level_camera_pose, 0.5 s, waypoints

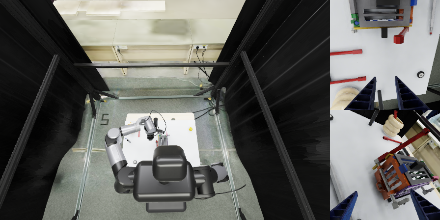R 40 1345 118, -74 32 59, 34 -58 74, 85. L -124 1230 280, 1 99 -16, 2 -16 -99, 32. Camera 1440, 1 91 42, 100 -1 0
R510836279426532559534442574085 L469808320501599484502484401032

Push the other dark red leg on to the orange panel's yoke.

R510836279426532559533442574085 L422815332502594534502534406032
